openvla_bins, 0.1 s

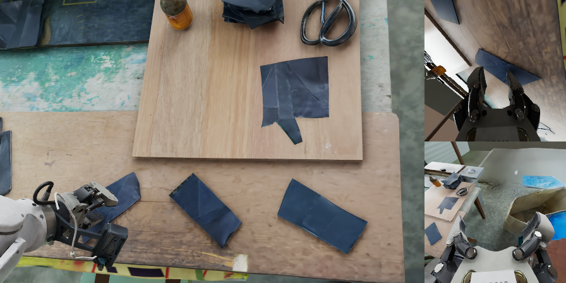R 511 -56 557, -8 -77 63, 96 -23 -15, 126. L -199 118 953, 50 -6 87, -44 84 31, 45. Camera 885, -23 -35 -91

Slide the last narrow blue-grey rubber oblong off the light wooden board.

128 128 128 128 128 128 255 128 129 128 128 128 128 91
